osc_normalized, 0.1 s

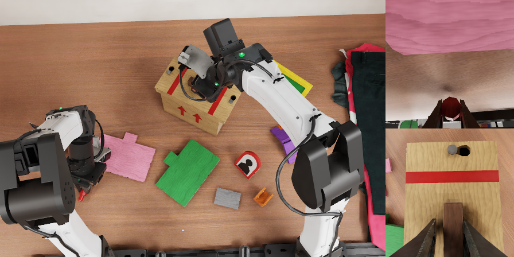R 426 4 151, 26 43 -86, 85 -53 -1, 26. L 194 317 22, -47 18 -87, -35 -94 0, 17. Camera 24 31 896, 36 -1 -93, -4 -100 0

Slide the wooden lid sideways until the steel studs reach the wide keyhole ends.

[0.000, 0.000, 0.000, 0.000, 0.000, 0.000, 0.44, -0.002, -0.001, -0.005, 0.010, -0.005, 0.000, 0.30]
